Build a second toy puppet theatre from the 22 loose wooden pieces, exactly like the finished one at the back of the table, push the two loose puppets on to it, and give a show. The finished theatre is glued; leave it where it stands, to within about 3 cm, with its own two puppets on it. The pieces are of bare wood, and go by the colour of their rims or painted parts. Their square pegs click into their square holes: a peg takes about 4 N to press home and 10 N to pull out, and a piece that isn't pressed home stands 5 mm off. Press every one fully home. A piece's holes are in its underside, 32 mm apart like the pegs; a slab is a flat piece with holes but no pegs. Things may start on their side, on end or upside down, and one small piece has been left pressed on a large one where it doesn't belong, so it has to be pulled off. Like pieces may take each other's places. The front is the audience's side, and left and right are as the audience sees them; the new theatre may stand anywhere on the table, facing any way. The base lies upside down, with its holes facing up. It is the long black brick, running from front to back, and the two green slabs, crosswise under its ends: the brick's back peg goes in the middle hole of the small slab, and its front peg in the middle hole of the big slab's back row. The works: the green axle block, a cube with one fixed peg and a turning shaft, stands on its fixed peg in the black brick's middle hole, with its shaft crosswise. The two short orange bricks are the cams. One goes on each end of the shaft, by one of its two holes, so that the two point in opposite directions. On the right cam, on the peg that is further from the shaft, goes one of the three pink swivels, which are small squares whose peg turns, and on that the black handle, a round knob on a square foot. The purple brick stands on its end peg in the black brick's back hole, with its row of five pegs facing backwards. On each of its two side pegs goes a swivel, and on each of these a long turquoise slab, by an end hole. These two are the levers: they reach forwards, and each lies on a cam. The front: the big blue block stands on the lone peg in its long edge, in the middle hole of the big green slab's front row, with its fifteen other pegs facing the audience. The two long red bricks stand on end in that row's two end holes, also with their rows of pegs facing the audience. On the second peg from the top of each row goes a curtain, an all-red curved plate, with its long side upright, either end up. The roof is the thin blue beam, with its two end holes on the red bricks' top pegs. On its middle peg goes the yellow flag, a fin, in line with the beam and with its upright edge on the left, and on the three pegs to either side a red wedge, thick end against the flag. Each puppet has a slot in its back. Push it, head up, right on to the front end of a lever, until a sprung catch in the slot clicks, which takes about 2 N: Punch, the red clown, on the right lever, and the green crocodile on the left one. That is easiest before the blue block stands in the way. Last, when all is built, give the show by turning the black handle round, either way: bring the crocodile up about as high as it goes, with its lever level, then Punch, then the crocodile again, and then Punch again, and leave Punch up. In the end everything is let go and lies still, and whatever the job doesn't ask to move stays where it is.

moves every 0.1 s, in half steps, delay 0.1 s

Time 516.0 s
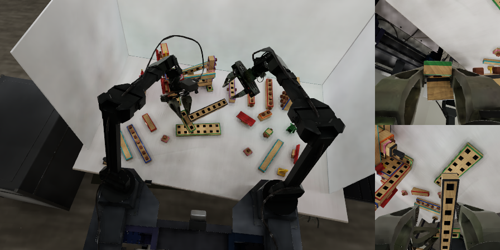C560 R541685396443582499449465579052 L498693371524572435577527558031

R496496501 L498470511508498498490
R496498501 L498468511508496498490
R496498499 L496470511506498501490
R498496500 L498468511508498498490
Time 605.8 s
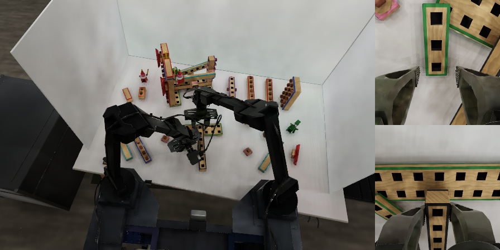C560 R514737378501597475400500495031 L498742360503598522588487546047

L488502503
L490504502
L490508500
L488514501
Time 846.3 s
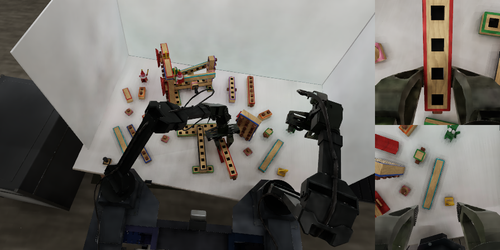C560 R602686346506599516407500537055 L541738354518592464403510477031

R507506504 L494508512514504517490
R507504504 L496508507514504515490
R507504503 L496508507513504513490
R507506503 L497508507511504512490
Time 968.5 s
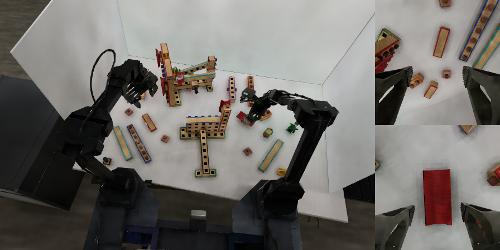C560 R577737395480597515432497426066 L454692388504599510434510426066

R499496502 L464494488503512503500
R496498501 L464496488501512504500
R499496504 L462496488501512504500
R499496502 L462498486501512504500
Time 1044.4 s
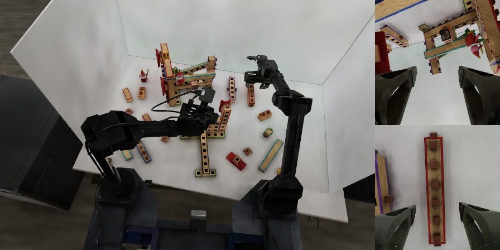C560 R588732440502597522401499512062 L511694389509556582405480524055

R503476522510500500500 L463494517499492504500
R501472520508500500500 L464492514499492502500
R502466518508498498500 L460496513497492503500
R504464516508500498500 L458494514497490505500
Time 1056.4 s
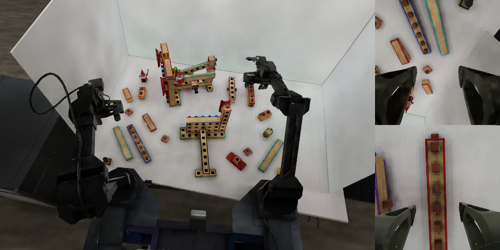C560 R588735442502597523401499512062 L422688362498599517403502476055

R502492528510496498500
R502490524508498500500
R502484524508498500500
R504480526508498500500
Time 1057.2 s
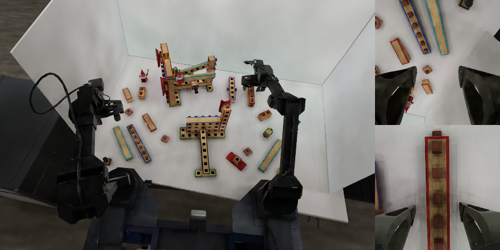C560 R587743444501597523401499511062 L422688362498599517403502476055

R505476523508498498500
R507472521508500500500
R503462520508500500500
R504460518508500500500
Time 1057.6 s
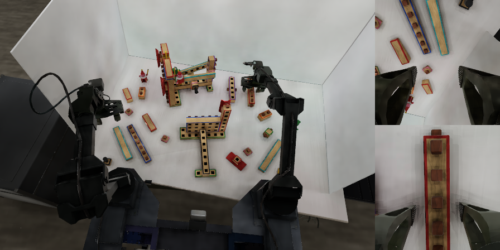C560 R588745445502597523401499510062 L422688362498599517403502476055

R505460519508500500500
R505462519508500500500
R506460519508500500500
R506460519510500500500
R508462517508500498500
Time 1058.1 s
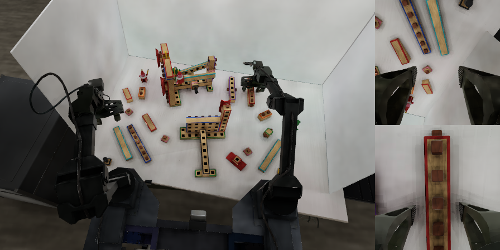C560 R587745445501597524401499511062 L422688362498599517403502476055

R506460517508500498500
R506462515508500498500
R506462515508500498500
R504460518508500500500
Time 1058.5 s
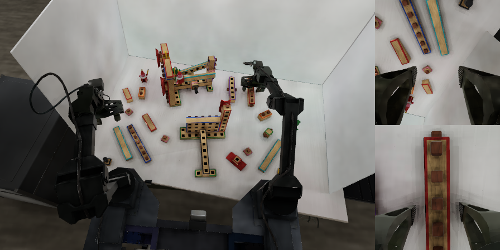C560 R588745445502597524401499510062 L422688362498599517403502476055

R504458516508500500500
R504462516508500500500
R505462513506498499500
R505462513506500499500
R505464513506500499500
R504460516508498500500
R506460517508500500500
R504462516508500498500
R506460517508500498500
R506460517508500500500
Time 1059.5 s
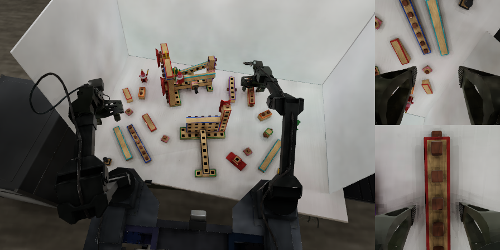C560 R588745445502597524401499510062 L422688362498599517403502476055

R504460516508500500500
R502462516508500500500
R503462514508500500500
R505462513506500499500
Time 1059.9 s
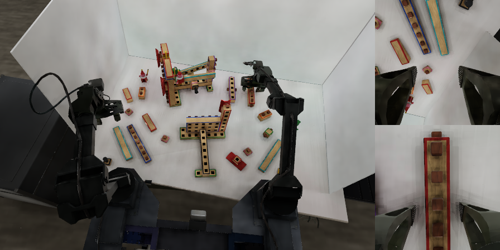C560 R588745445502597524401499510062 L422688362498599517403502476055

R505462513506498499500
R506460515508500500460
R506460517508500500460
R508460517508500498460
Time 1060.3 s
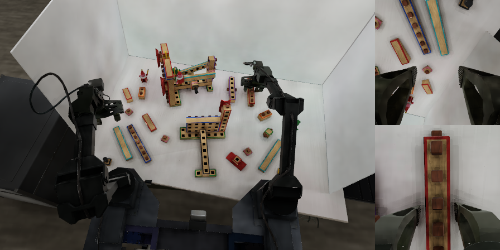C560 R588745445502597524401499510039 L422688362498599517403502476055

R506458515508500500469
R506460517508500498469
R506460517508500500469
R502458516508498498490
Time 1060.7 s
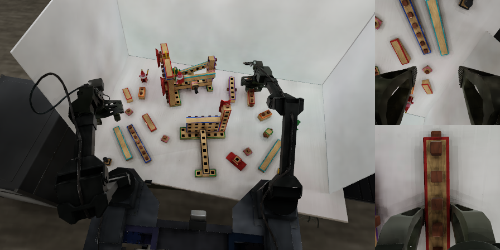C560 R588745445502597524401499510031 L422688362498599517403502476055

R504460516508500500490
R506460515508500500490
R506460515508500498490
R506462515508500498490
R506460515508500498490
R506460517508500500490
R502460516508500500490
R504460516508500500490
R505462513506500501490
R505466513506500499490
R504460516508500500490
R504462516508500500490
R504460516508500498490
R504460516508500498490
R504460516508500500490
R506458515508500500490
R504462516508500500490
R504460516508498500490
R503460514506500501490
R504462516508500500490
R505462513506500499490
R508462515506500499490
R506462515508500500490
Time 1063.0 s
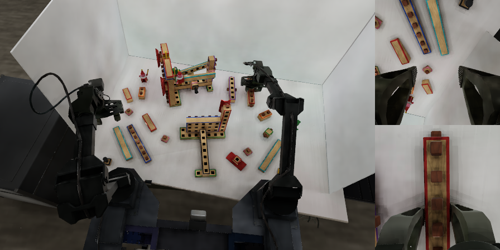C560 R588745445502597524401499510031 L422688362498599517403502476055

R506458517508500500490
R504462516508500500490
R506462515508500498490
R506462515508500498490
R505462513506500499490
R506448515508500500490 L502504501498506500500
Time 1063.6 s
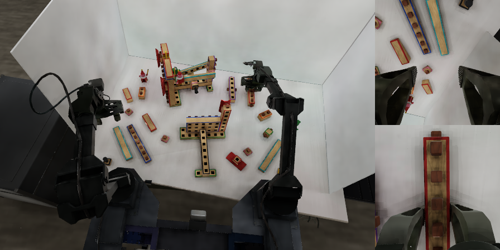C560 R588745445502597524401500510031 L422688362498599517403502476055

R506438515508500500490 L502502501497510503500
R502426518508500500490 L506508499493512504500
R505416519510500500490 L509506502495514505500
R504406524512500499490 L509506502495516505500
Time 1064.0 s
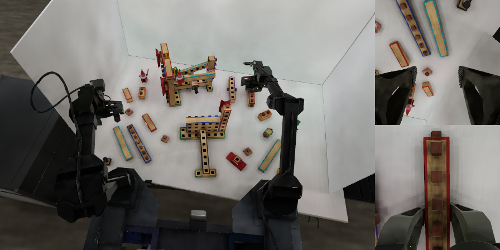C560 R588745444502597522401500510031 L422689362497599514402500479055

R506400527514500499490 L507504503495516505500
R504394528514500499490 L507504503493514504500
R505390532514500499490 L509504502493516504500
R507392529514500499490 L507502504495516505500
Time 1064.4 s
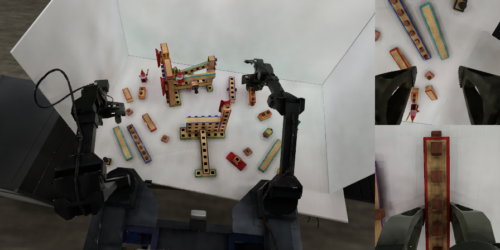C560 R588741444502598521401500510031 L423690361495599511401496487055

R503390530514498499490 L506498507497516505500
R504392528514500499490 L505498505497516505500
R504390528514500499490 L508496506497514505500
R504390526514500499490 L506498507497514505500
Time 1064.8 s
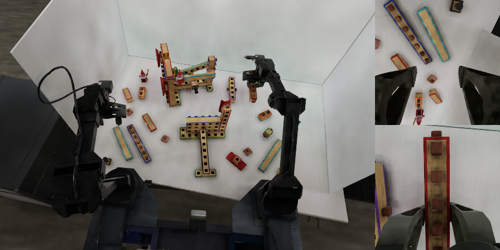C560 R588735445502598521401500510031 L423691361493599508400494495055

R504388528516500498490 L506498509497514505500
R506392525514500499490 L506498507497512503500
R504390526514500499490 L508498506497514503500
R504388526514500499490 L508496506497514505500
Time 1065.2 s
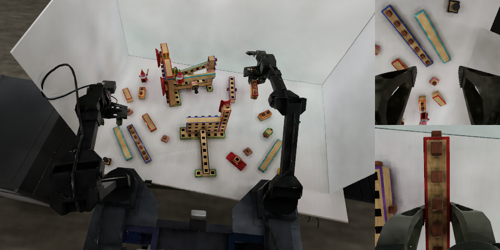C560 R588729446502598521401500510031 L424691361491599506400491501055

R504394524516500498490 L506496509499512504500
R501396520516498498490 L508498506497512503500
R500394518515500501490 L507498504497514503500
R498388519515498501490 L506496507497514505500
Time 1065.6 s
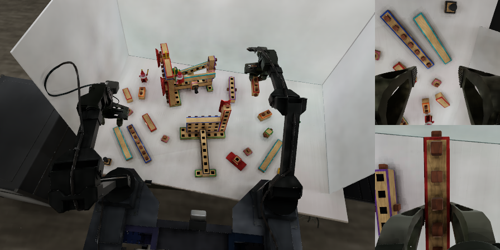C560 R588724446502598521401500510031 L424692361489599504401489508055

R498386519515498501490 L508496506497514505500
R499390515514500499490 L508500506497514505500
R499388515514498499490 L506498507497514505500
R499390515514498499490 L506498507497514503500
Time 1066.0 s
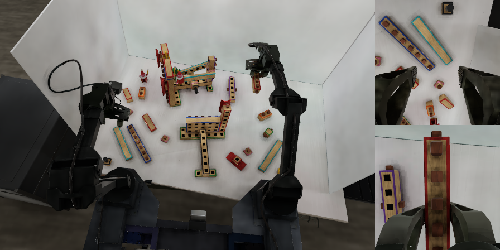C560 R588718447502598520401500510031 L424692361487599502402487514055

R499396515515498501490 L506498507499512502500
R494400508513498501490 L506498507499512502500
R489402505511496502490 L506498507497514505500
R486398501511496504490 L507500504495514505500
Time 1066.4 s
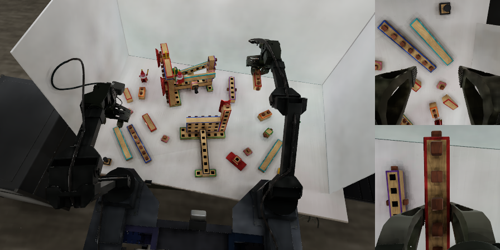C560 R587713446501598520401499510031 L425692361485599501403485521055

R478398501512494506490 L508498506497514505500
R480396501513494503490 L508496508497514505500
R484396500513496503490 L506496507497514503500
R481394498513496503490 L508496506497514503500
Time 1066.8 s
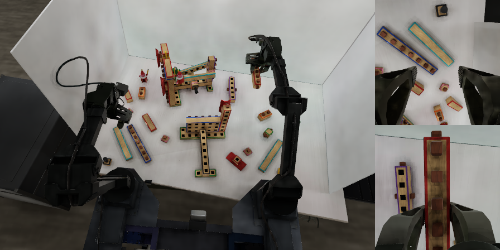C560 R584708445498598518400497508031 L425693361482598499405483528055

R485404499511496504490 L506498507499510502500
R485410497511496504490 L506496507497512505500
R478412495510494506490 L506496507497512505500
R475410491510492506490 L508498506497514505500
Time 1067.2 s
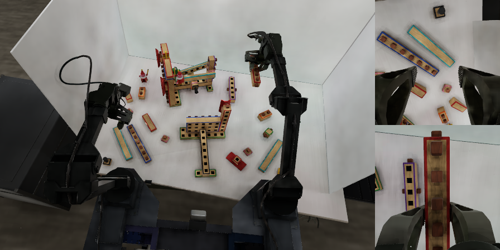C560 R581704443496599516400494507031 L425693361480598498407482533055

R473412490510492506490 L506498509497514505500
R473410490510492506490 L508498508497514503500
R473414488508494506490 L508498506497514503500
R474416487508492506490 L508496506497514505500
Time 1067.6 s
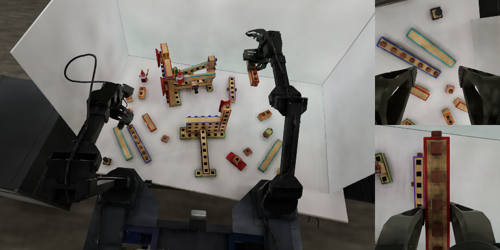C560 R577701441491599513401491504031 L426693361478597496410481540055

R477416491510494506490 L506496507497512505500
R477418491510494506490 L506498507497510503500
R473418490510492508490 L506496507497512503500
R472422486508492508490 L508496506497512505500
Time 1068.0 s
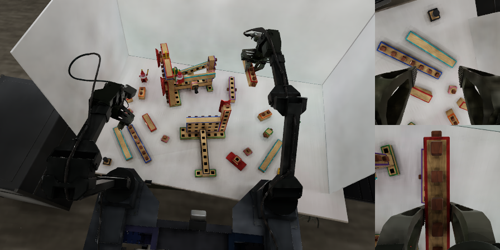C560 R573699438487599509401487502031 L426693361475597495413480546055

R472422484510492508490 L508496508497514505500
R471430480506492507490 L508496508497514505500
R471430480506492509490 L506496507497514505500
R471434480506492509490 L506498507497512505500
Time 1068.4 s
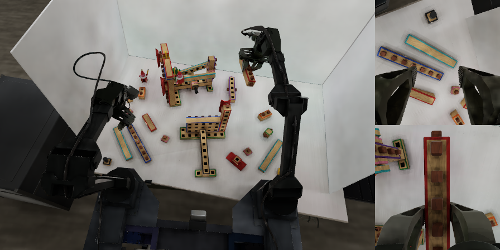C560 R568696435483598507402483499031 L426693361472596494417479552055

R474434484508492508490 L506498507499512502500
R476436483506492507490 L508498506499512502500
R473436480506492507490 L506496507497512505500
R472436478506490509490 L508496508497514505500
